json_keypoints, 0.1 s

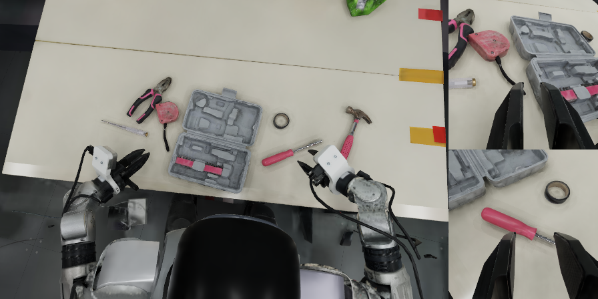R 243 -163 94, 50 58 -64, 79 -61 6, 31. L 201 220 84, 79 -50 -37, -40 -86 32, 12. Camera 96 16 755, 21 2 -98, 14 -99 1
{"right": {"points": [182.9, -232.6, 170.7, 222.5, -147.0, 92.3, 262.8, -178.1, 95.3]}, "left": {"points": [106.8, 280.3, 128.5, 194.5, 206.4, 89.7, 207.4, 234.3, 79.2]}}

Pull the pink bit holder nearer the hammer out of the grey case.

{"right": {"points": [196.4, -191.9, 175.5, 227.6, -114.7, 85.6, 269.1, -142.9, 89.8]}, "left": {"points": [106.8, 280.3, 128.5, 194.7, 206.7, 89.6, 207.2, 234.0, 79.3]}}
